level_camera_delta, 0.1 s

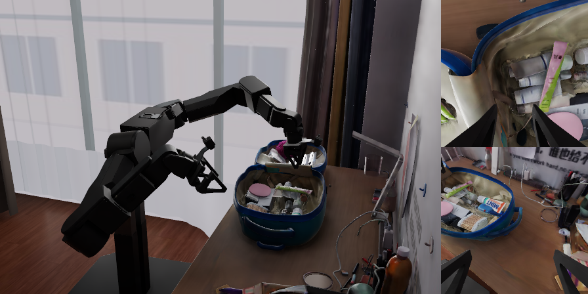R -6 558 1232, 82 54 20, 24 -1 -97, 99. L 297 668 1641, 16 98 -8, -43 0 -90, 41. Base. Camera 827, 0 34 94, 100 0 0

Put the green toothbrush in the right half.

R500500500500500500499 L506497530498496499501 B500500499
